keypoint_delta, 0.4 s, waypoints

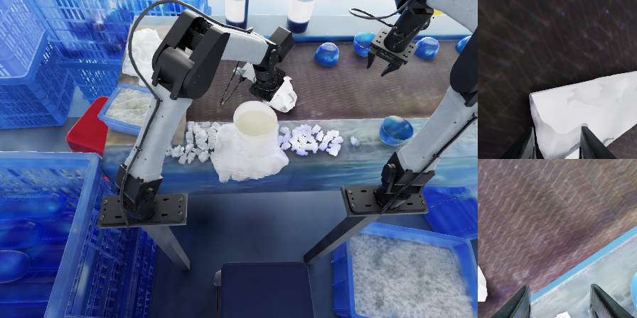R 411 530 623, 0 99 15, 81 9 -58, 41. L 124 662 637, 23 93 30, 56 -38 74, 32. Camera 705, 3 86 51, 100 -4 0

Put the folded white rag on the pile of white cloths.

R500500500496500503504500497 L496525498498505491502500498
